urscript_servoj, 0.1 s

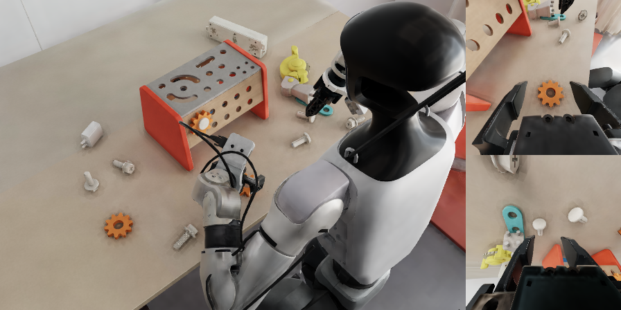R joints -80 -74 74 -9 -57 -57 24, 276 -137 56, 29 22 -93, -43 90 8, 44. L joints -1 47 -1 -44 -17 49 -51, 216 94 50, 37 -71 -60, -90 -43 -5, 71. Camera -220 415 780, 52 -35 -78, -55 -83 0
servoj([-1.3891, -1.2876, 1.2954, -0.1553, -0.9889, -1.0002, 0.4271]) # right
rq_move(117) # right
servoj([-0.0188, 0.8278, -0.0114, -0.7731, -0.2949, 0.8539, -0.8868]) # left
rq_move(31) # left

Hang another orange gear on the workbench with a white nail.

servoj([-1.3797, -1.2971, 1.3151, -0.1673, -1.0349, -1.0146, 0.4466]) # right
rq_move(114) # right
servoj([-0.0505, 0.8247, -0.0298, -0.7559, -0.3159, 0.8989, -0.8965]) # left
rq_move(26) # left
